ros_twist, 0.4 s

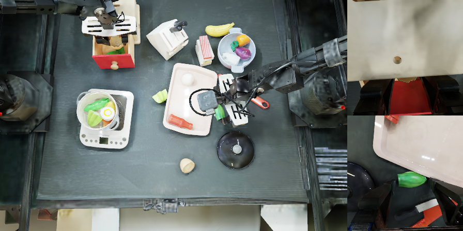R -34 -160 18, -8 28 -96, 97 23 -1, 61. L 183 164 61, 11 0 -99, 2 -100 0, 37. Camera -230 -19 806, 22 1 -97, -2 -100 -1

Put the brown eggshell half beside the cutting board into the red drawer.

right_twist: {linear: {x: 0.000, y: -0.001, z: -0.002}, angular: {x: 0.00, y: 0.00, z: 0.00}}
right_gripper: {position: 0.062}
left_twist: {linear: {x: -0.001, y: 0.000, z: -0.001}, angular: {x: 0.00, y: 0.00, z: 0.00}}
left_gripper: {position: 0.033}
